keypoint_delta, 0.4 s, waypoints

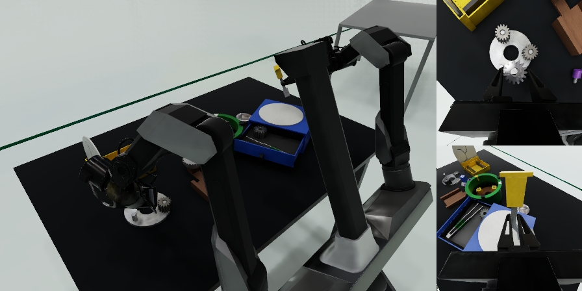R 245 481 1064, -91 42 5, 6 0 100, 10. L -207 601 573, -2 81 58, 100 0 4, 42. Camera 694, 0 59 81, 100 0 0

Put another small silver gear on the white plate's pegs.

R500500500501500510500500490 L469502506459499499543499502
